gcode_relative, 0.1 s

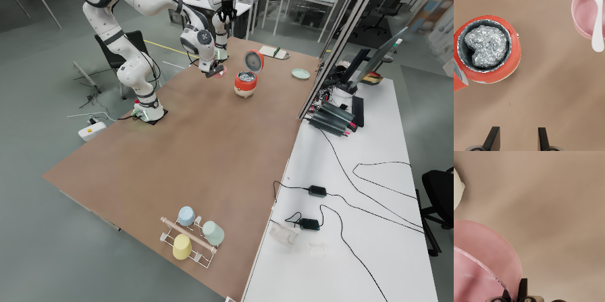R 290 -188 267, -23 54 -81, -59 -74 -32, 8. L 267 100 446, 20 -17 -97, -65 -76 0, 37. Camera 854 -1135 871, -22 54 -81, 89 45 6

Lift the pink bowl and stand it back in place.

T1 G91 G1 X5.3 Y-26.2 Z-1.9 A0.1 B0.0 C-1.2 S0.0
T2 G91 G1 X0.0 Y0.0 Z0.0 A0.0 B0.0 C0.0 S36.3
